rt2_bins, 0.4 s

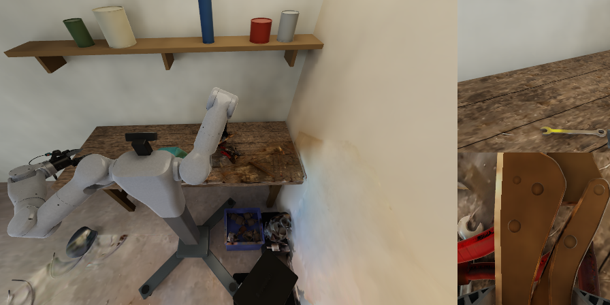R 436 -279 120, -4 7 -100, 88 47 0, 38. L 248 505 215, 84 -47 -26, -48 -88 3, 83. Camera -399 -332 942, 65 0 -76, -1 -100 -2

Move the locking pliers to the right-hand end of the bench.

0 127 128 137 128 128 128 255 128 128 128 128 128 128 0
